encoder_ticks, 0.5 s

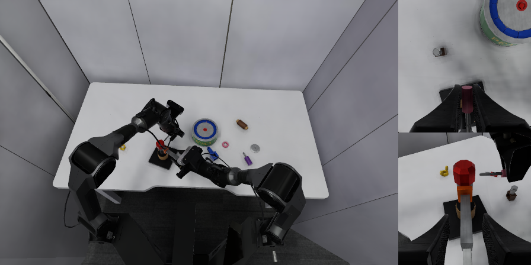R joints 53 104 -39 -7 -35 5, 259 56 119, 49 75 -44, 83 -55 -2, 36. L joints -32 109 -85 4 54 -1, 372 86 133, 22 -10 -97, -53 -84 -3, 11. Camera -89 -22 936, 50 -1 -87, 2 -100 2
2648,3234,1607,1966,1651,2110,36,1687,3286,1085,2090,2667,2035,11

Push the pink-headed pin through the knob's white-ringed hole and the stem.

2654,3270,1561,1972,1676,2093,35,1686,3285,1085,2090,2667,2034,0
